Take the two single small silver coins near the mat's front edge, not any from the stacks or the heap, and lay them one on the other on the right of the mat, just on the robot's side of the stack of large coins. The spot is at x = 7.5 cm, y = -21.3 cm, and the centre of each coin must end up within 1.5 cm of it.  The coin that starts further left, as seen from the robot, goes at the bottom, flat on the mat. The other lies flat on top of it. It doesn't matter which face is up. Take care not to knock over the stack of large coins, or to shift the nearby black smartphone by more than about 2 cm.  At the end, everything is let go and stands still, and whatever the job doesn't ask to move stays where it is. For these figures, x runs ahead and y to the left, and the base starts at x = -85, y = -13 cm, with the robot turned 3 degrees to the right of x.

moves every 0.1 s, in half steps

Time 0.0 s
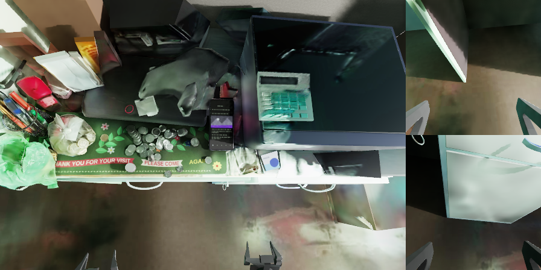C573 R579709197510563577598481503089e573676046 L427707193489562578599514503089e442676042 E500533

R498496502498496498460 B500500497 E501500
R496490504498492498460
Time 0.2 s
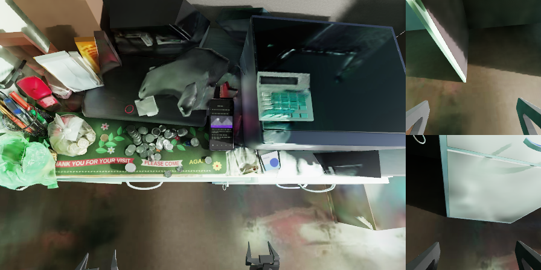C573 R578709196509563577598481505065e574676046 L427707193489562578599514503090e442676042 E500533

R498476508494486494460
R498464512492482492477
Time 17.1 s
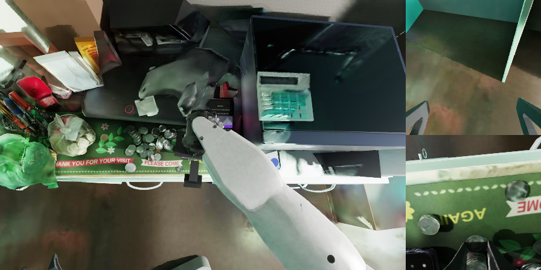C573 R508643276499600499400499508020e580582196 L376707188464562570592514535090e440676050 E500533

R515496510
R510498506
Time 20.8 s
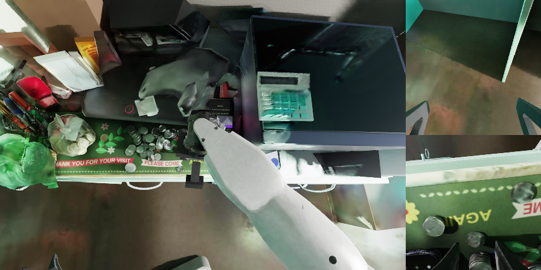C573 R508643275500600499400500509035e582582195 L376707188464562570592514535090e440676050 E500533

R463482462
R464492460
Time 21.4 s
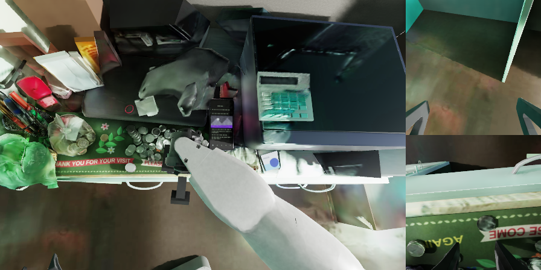C573 R500641266499600500400499508035e582582195 L376707188464562570592514535090e440676050 E500533

R487502484
R493500491
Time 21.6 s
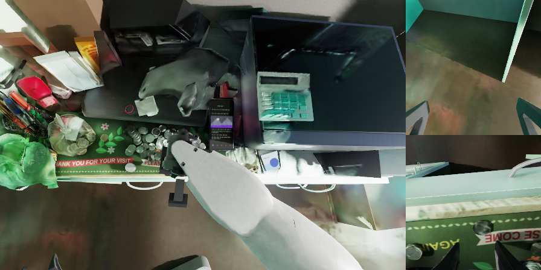C573 R499641265499600500400499508035e582582195 L376707188464562570592514535090e440676050 E500533

R492504493
R492508493
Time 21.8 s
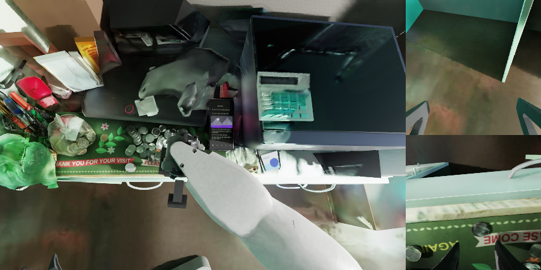C573 R499641265499600500400499509035e582582195 L376707188464562570592514535090e440676050 E500533

R493510491
R494510493
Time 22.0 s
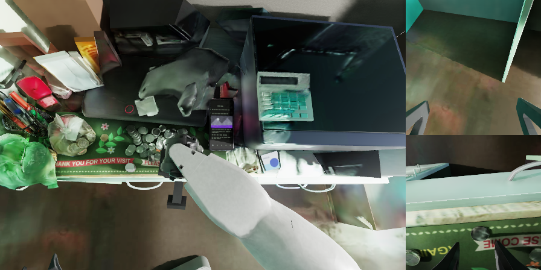C573 R499642264500600499400500508035e582582195 L376707188464562570592514535090e440676050 E500533

R495510496
R496506499
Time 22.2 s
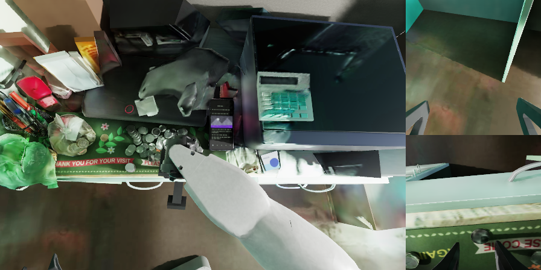C573 R499643264500600499400500508035e582583195 L376707188464562570592514535090e440676050 E500533

R496504499
R496502499
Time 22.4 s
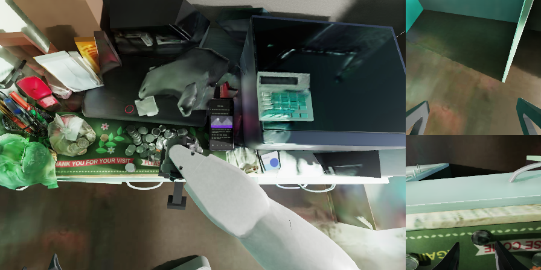C573 R499644264500600499400500508035e582583195 L376707188464562570592514535090e440676050 E500533

R494500498
R496500499
R496500499
hold
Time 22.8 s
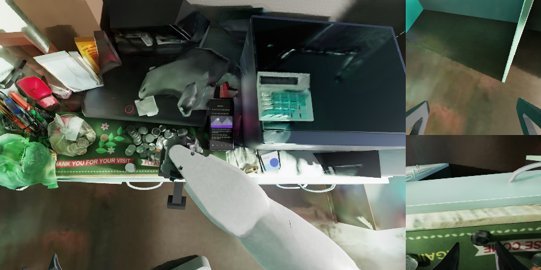C573 R499644264500600499400500509035e582583195 L376707188464562570592514535090e440676050 E500533

hold
hold
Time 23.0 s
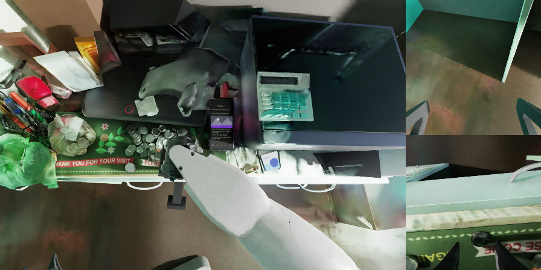C573 R499644264500600499400500509035e583583195 L376707188464562570592514535090e440676050 E500533

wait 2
R498498499
R498500499
R497504497
R498508495
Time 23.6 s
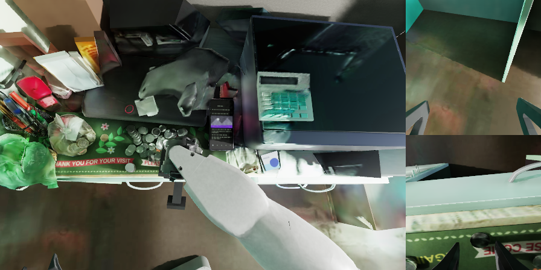C573 R499645264499600500400499509035e583583195 L376707188464562570592514535090e440676050 E500533

R498508495
R499508497
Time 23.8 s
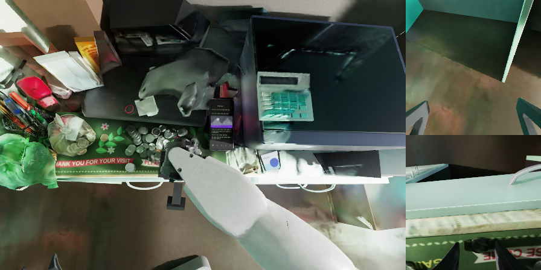C573 R499646263500600499400500509035e583584195 L376707188464562570592514535090e440676050 E500533

R500504500
R500502500
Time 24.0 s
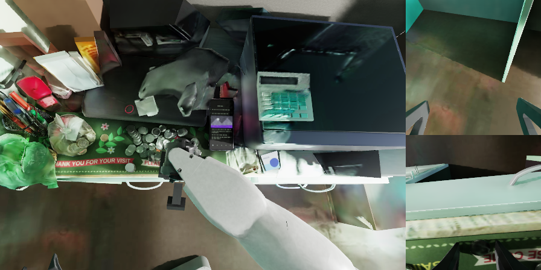C573 R499646263500600499400500509035e583584195 L376707188464562570592514535090e440676050 E500533

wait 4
R502500501500500500495
R500500500500500500495
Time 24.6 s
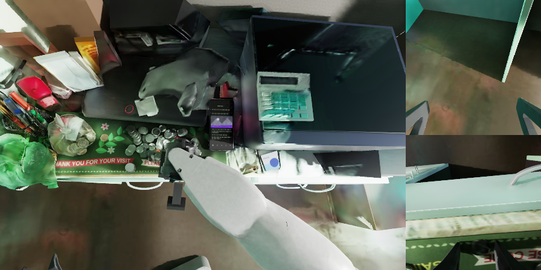C573 R499646263500600500400500509032e583584195 L376707188464562570592514535090e440676050 E500533

R500498500500500500490
R498498499500500500490
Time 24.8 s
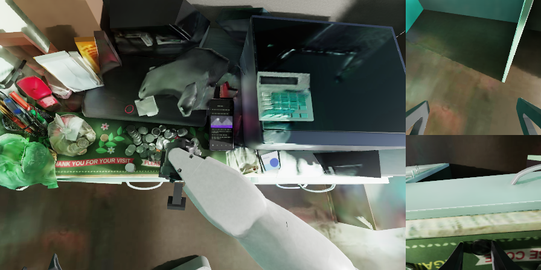C573 R499646263500600500400500509025e583584195 L376707188464562570592514535090e440676050 E500533

R498498499500500500490
R496498499499500502490
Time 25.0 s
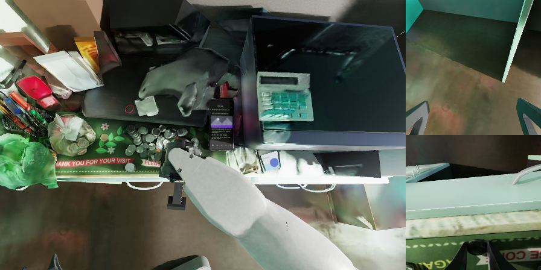C573 R499646263500600500400500509020e583584195 L376707188464562570592514535090e440676050 E500533

R496498499499500502490
R498498499500500500490
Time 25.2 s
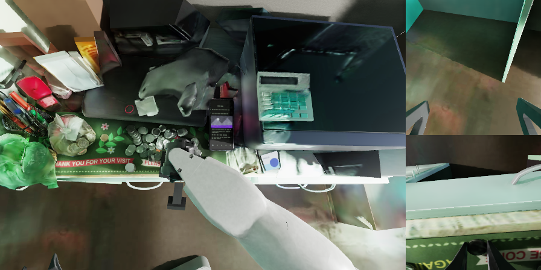C573 R499646263500600500400500509019e583584195 L376707188464562570592514535090e440676050 E500533

R498498499500500500495
R498498499500500500495
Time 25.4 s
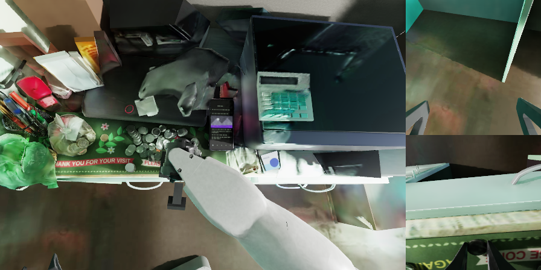C573 R499646263500600500400500509019e583584195 L376707188464562570592514535090e440676050 E500533

R498494499500500500495
R498488499500500500505
R501478503
R504468506
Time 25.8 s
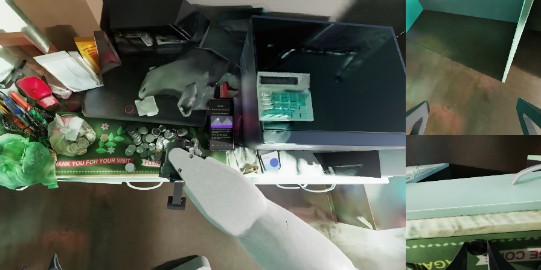C573 R499646263500600499400500509020e583584195 L376707188464562570592514535090e440676050 E500533

R515460517
R527454530
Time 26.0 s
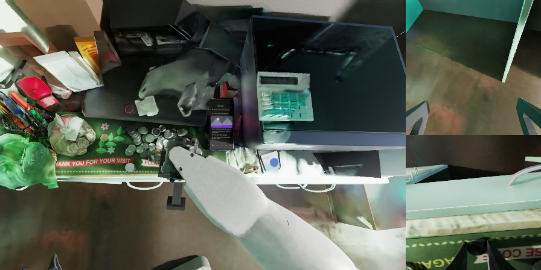C573 R498645263499600499400499509020e583584195 L376707188464562570592514535090e440676050 E500533

R539458543
R543464549
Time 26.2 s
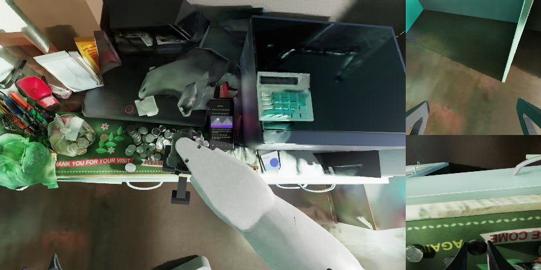C573 R502642268499600499400499509020e583582195 L376707188464562570592514535090e440676050 E500533

R534474535
R530484529
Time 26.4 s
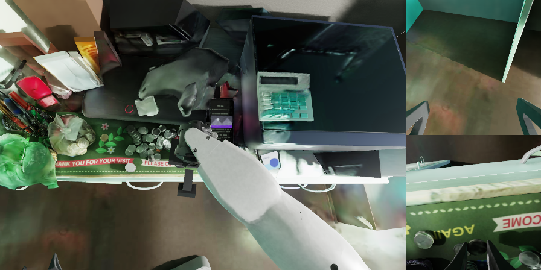C573 R505642271499600499400499510020e583582195 L376707188464562570592514535090e440676050 E500533

R528488526
R530490529
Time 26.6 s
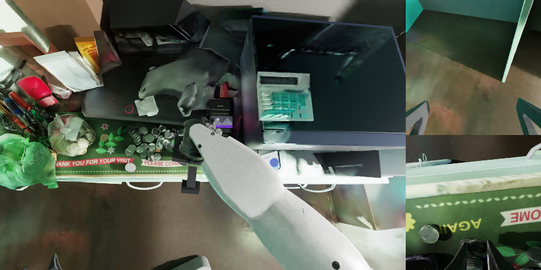C573 R507642272499600499400499509020e583582195 L376707188464562570592514535090e440676050 E500533

R521488519
R514492514
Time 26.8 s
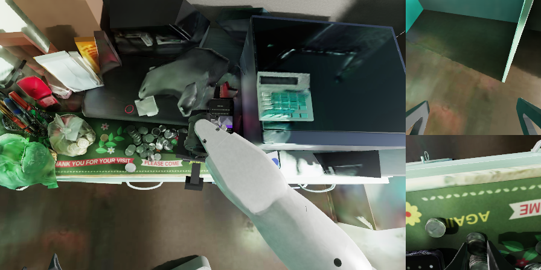C573 R509642275499600499401499510020e583582195 L376707188464562570592514535090e440676050 E500533

R512494513
R512494513
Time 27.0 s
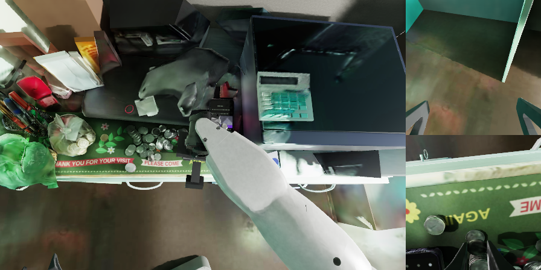C573 R509642275499600499400499510020e582582195 L376707188464562570592514535090e440676050 E500533

R512494509
R508496507
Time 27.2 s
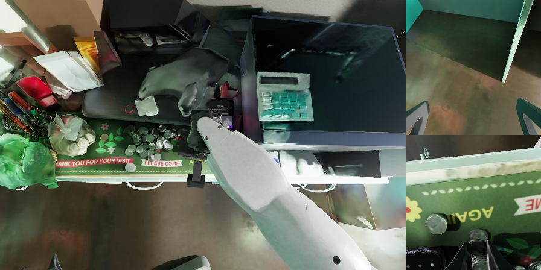C573 R510643276499600499400499510020e582582195 L376707188464562570592514535090e440676050 E500533

R505500504
R505498504
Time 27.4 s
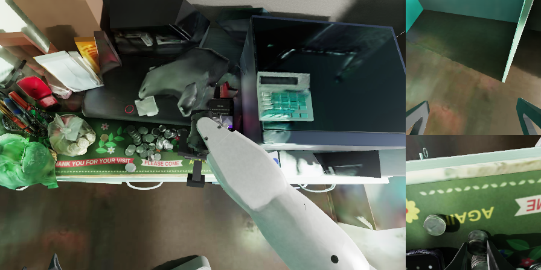C573 R510644276499600499400499510020e582583195 L376707188464562570592514535090e440676050 E500533

R506496502
R505494504
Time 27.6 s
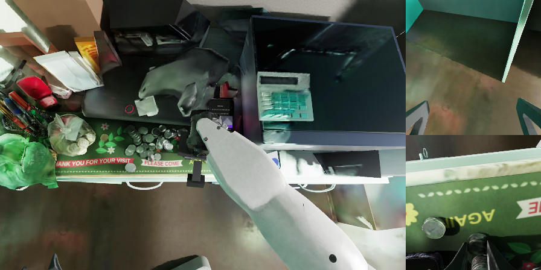C573 R510644276499600499400499510020e582583195 L376707188464562570592514535090e440676050 E500533

R505492504
R506492502
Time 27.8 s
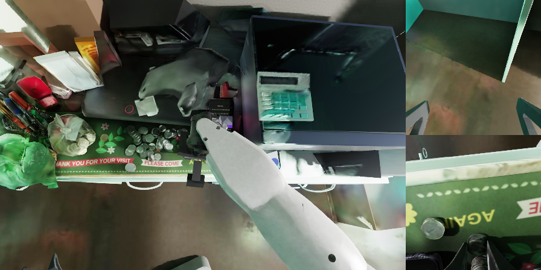C573 R510645276499600499400499510020e582583195 L376707188464562570592514535090e440676050 E500533

R506490502
R506488502
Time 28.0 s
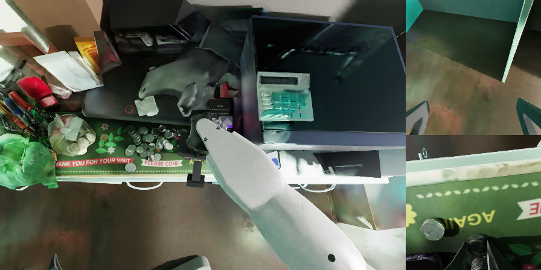C573 R510645276499600499400499510020e582583195 L376707188464562570592514535090e440676050 E500533

R505488504
R505488504
R503488503
R504490501
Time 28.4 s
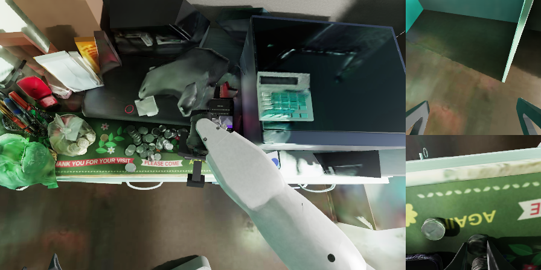C573 R510645276499600499400499509020e582583195 L376707188464562570592514535090e440676050 E500533

R504494501
R502496501
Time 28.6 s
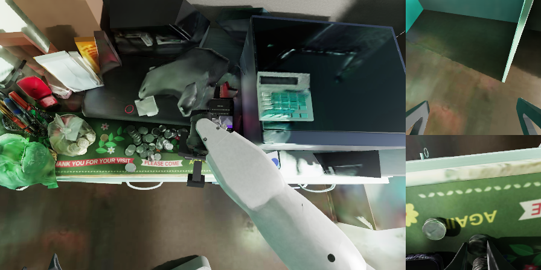C573 R510645276500600499400500509020e582583195 L376707188464562570592514535090e440676050 E500533

R502496501
R502496501
R500496500
R500496500
hold
hold
hold
hold
R500496500
hold
R496496499
R496496499
R494496498
R494496498
R494496498
R496496499
R496496499
R496496499
R498496499
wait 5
R500498500500500500516
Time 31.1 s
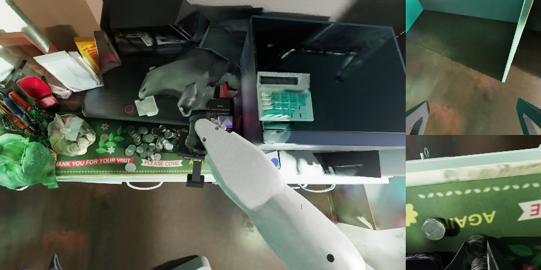C573 R510645276500600499400500509020e582583195 L376707188464562570592514535090e440676050 E500533

R500498500500500500516
R500498500500500500511
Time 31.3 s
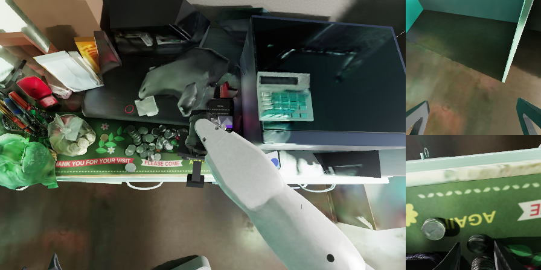C573 R510645276500600499400500509034e582583195 L376707188464562570592514535090e440676050 E500533

hold
hold
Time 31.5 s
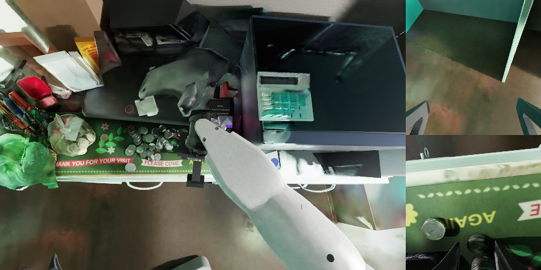C573 R510645276500600499400500509034e582583195 L376707188464562570592514535090e440676050 E500533

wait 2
R500492500
R500488500
R501476498
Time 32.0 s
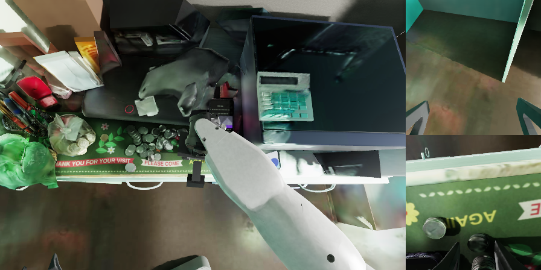C573 R510645276500600499400500509034e581583195 L376707188464562570592514535090e440676050 E500533

R500466496
R501450487
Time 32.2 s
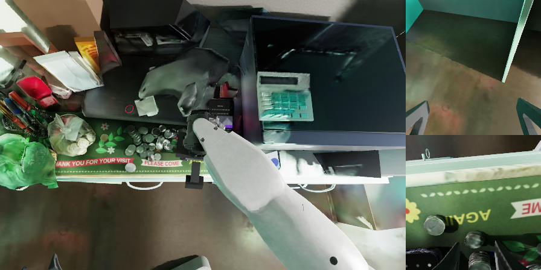C573 R509641275500600499400501508034e582582195 L376707188464562570592514535090e440676050 E500533

R504442480
R509444478
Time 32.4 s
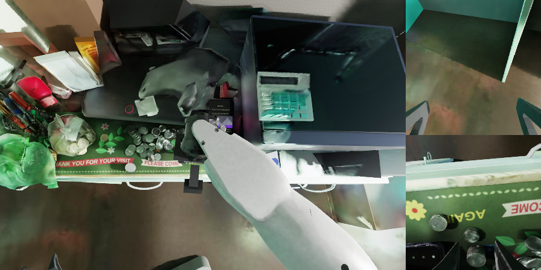C573 R508636272500600499400500508034e584580195 L376707188464562570592514535090e440676050 E500533

R513450477
R512464481
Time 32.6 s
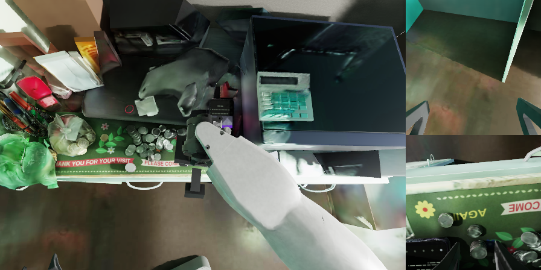C573 R509632270500600500400500508034e586578194 L376707188464562570592514535090e440676050 E500533

R508476486
R507486494e512480496
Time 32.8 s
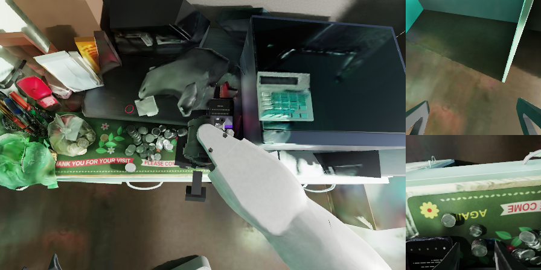C573 R509631269500600500400500508034e587577194 L376707188464562570592514535090e440676050 E500533

R507492498e507482498
R506490502
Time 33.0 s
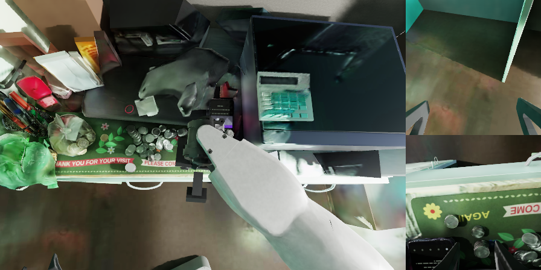C573 R510630269501600499400501508034e587576194 L376707188464562570592514535090e440676050 E500533

R503492503
R502494501
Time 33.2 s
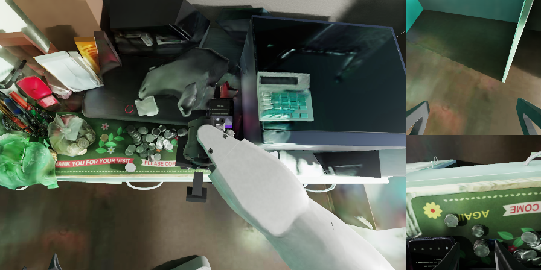C573 R510630269501600500400501508034e587576194 L376707188464562570592514535090e440676050 E500533

R502496501
R504496501
R502496501
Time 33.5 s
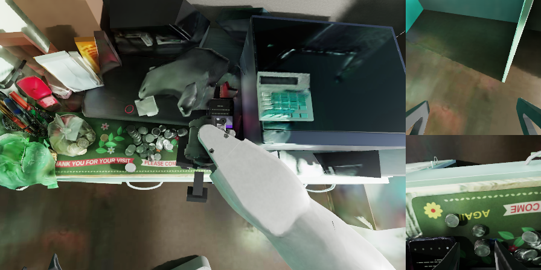C573 R510630269501600500400501508034e588576194 L376707188464562570592514535090e440676050 E500533

R502496501
hold
